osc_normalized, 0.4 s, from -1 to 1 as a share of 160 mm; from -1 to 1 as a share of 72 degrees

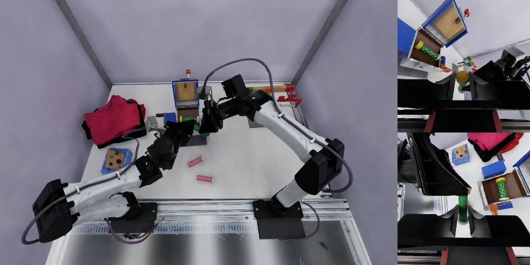R 264 9 256, -3 86 -51, 95 -14 -30, 22. L 277 55 269, 97 -25 -6, -5 -43 90, 33. Camera -114 14 860, 51 1 -86, -1 -100 -2

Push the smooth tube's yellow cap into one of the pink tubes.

[-0.026, -0.059, -0.067, -0.026, 0.027, -0.010, 1.00, 0.029, 0.070, 0.054, -0.015, -0.014, 0.028, 1.00]
